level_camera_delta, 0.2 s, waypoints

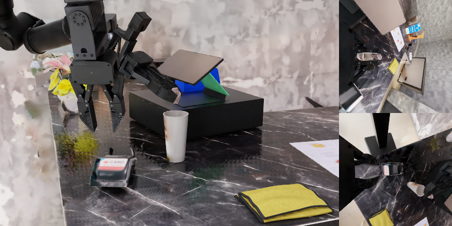R -137 249 835, 4 95 31, 99 -1 -11, 39. L 10 238 1060, 74 53 -42, -49 -1 -87, 22. Camera 416, 0 26 97, 100 1 0

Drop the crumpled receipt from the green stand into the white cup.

R500500500500500500501 L500501500500500500478
